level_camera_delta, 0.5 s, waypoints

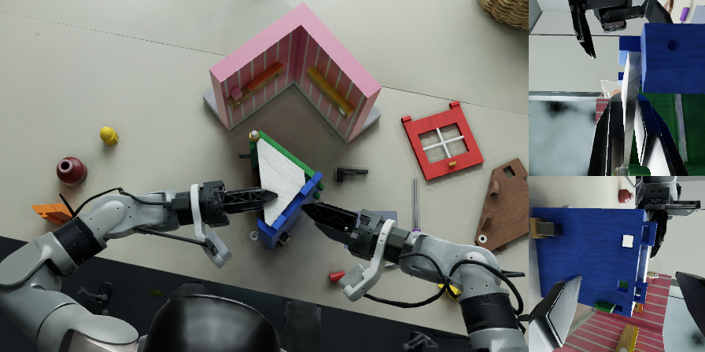R 74 799 148, -88 31 36, -29 -95 11, 82. L 9 793 173, 99 -1 12, 1 100 0, 8. Camera 936, 0 97 25, 100 0 0

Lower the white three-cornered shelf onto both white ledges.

R500500500500500500501 L499512501500500501492
